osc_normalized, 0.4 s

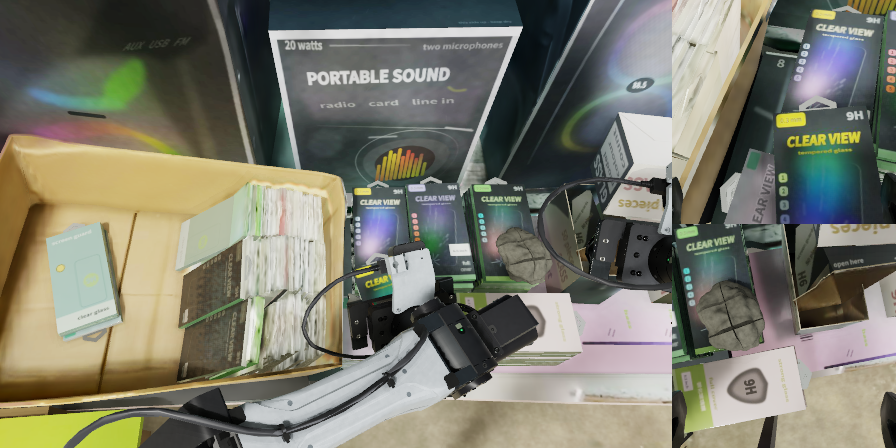R 270 -357 993, 46 -13 -88, -25 -97 1, 98. L 272 -59 897, 71 24 -66, 24 -97 -10, 97. Camera 48 23 1537, 47 -3 -88, -5 -100 0

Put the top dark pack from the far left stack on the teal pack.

[0.001, 0.004, 0.006, 0.004, 0.003, -0.002, -1.00, -0.031, -0.249, -0.230, -0.019, -0.006, -0.001, -1.00]
